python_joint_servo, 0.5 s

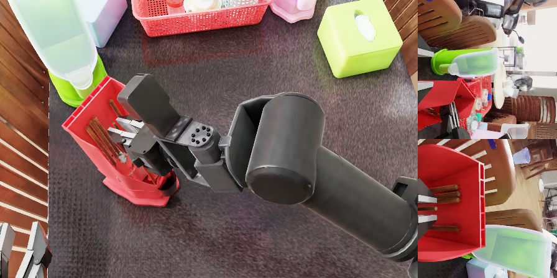R joints -21 -7 33 -110 -33 61 -21, 509 52 223, 72 42 -55, 49 -87 -3, 15. L joints 34 29 17 -147 32 34 -9, 387 221 315, 88 -41 -26, -42 -91 0, 30. Camera 179 69 888, 35 -18 -92, -46 -89 0
right.servo_j([-0.365, -0.129, 0.575, -1.923, -0.573, 1.064, -0.365])
right.gripper.move(0.015)
left.servo_j([0.590, 0.508, 0.300, -2.573, 0.557, 0.587, -0.166])
left.gripper.move(0.030)

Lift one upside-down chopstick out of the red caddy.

right.servo_j([-0.433, -0.168, 0.642, -1.840, -0.667, 0.982, -0.421])
right.gripper.move(0.012)
